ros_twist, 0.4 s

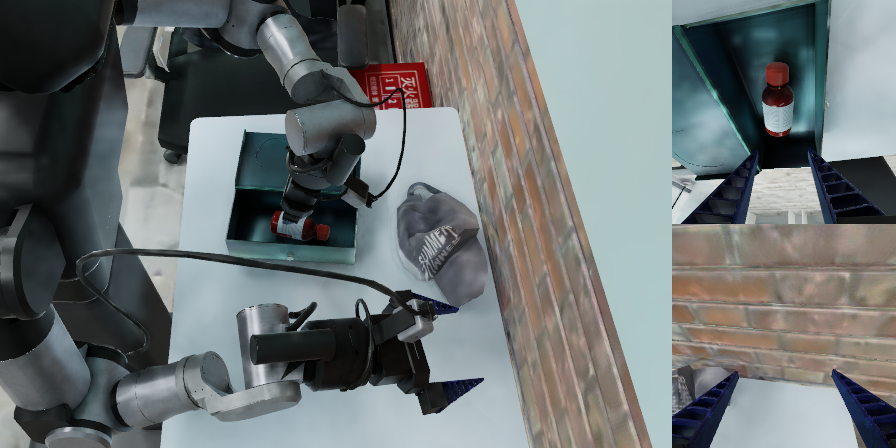R 532 -209 230, 95 17 -26, 17 -99 -1, 103. L 287 117 108, -23 13 -96, -26 -96 -7, 57. Camera 338 -529 1057, 3 54 -84, 100 -5 0

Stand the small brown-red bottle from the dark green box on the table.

right_twist: {linear: {x: 0.000, y: 0.000, z: 0.000}, angular: {x: 0.00, y: 0.00, z: 0.00}}
right_gripper: {position: 0.103}
left_twist: {linear: {x: -0.002, y: 0.013, z: -0.047}, angular: {x: -0.05, y: 0.01, z: -0.07}}
left_gripper: {position: 0.057}
